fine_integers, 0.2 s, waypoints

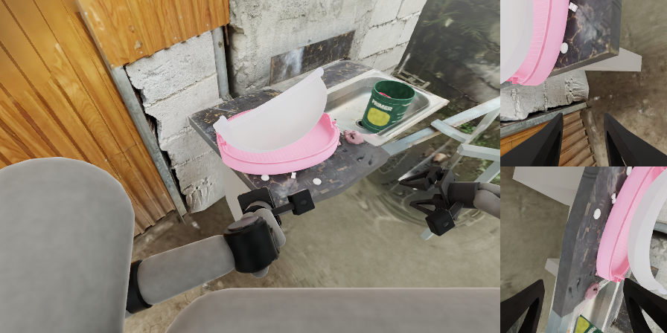R 449 -342 162, 56 52 -65, 39 53 75, 69. L 404 31 171, 71 -13 -69, -69 -32 -65, 35. Base. Camera 65 60 663, 69 0 -72, 0 -100 -1
44938,-34191,16219,8744,23996,10458,6866,40424,3121,17131,-20781,15768,-9926,3503,0,0,0

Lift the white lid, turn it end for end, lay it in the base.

44909,-34265,16184,8944,23938,10395,7014,40370,3047,17142,-20831,15741,-9949,3625,2004,-2274,287
